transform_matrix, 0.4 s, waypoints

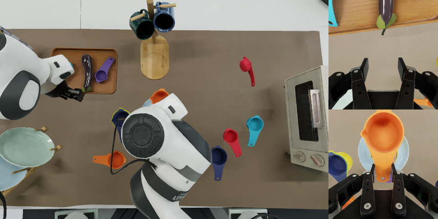R 499 15 154, 15 -3 -99, -13 -99 1, 34. L 582 355 102, -13 3 -99, -16 -99 -1, 55. Camera 461 -5 753, 11 0 -99, 0 -100 0
right matrix: 0.981 -0.125 0.150 0.499 -0.122 -0.992 -0.031 0.015 0.153 0.012 -0.988 0.154; gripper: 0.034
left matrix: 0.978 -0.157 -0.134 0.582 -0.153 -0.988 0.034 0.355 -0.138 -0.012 -0.990 0.102; gripper: 0.055

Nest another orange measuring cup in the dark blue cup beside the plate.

right matrix: 0.986 0.080 0.144 0.441 0.080 -0.997 0.002 0.151 0.144 0.009 -0.990 0.129; gripper: 0.000
left matrix: 0.928 -0.304 -0.217 0.660 -0.296 -0.953 0.069 0.446 -0.227 0.000 -0.974 0.085; gripper: 0.054
